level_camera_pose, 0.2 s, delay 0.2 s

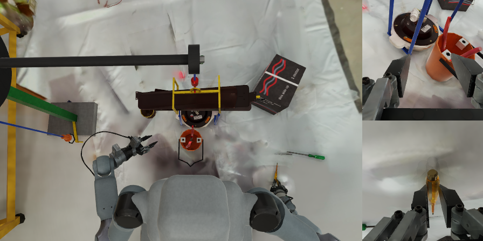R 471 1569 -72, 12 84 53, -98 0 21, 15. L -237 1324 154, 71 51 48, 67 -30 -68, 49. Camera 1591, -6 98 19, 100 6 0
R618892232512584553402500521015 L441831288571551548567470432049

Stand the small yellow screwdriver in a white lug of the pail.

R610879228508588547403495525000 L441831288571551548567470432050
